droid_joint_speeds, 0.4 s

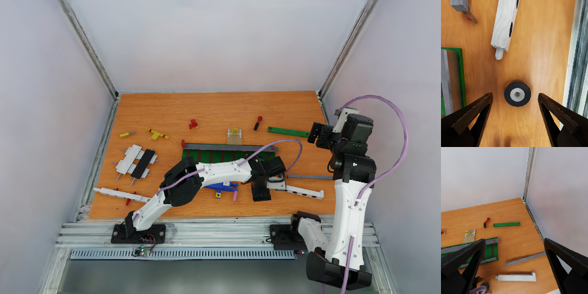R joints -15 50 70 -52 -1 0, 262 -369 336, 82 -19 -54, -23 -97 -1, 92. L joints -70 134 110 -50 3 20, 167 -186 37, 3 -28 -96, -100 0 -3, 72. Camera -173 -9 944, 52 0 -85, 0 -100 0

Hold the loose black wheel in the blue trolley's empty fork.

[0.00, 0.00, 0.00, 0.00, 0.00, 0.00, 0.00, -0.01, 0.03, -0.01, 0.04, -0.02, -0.01, 0.23]
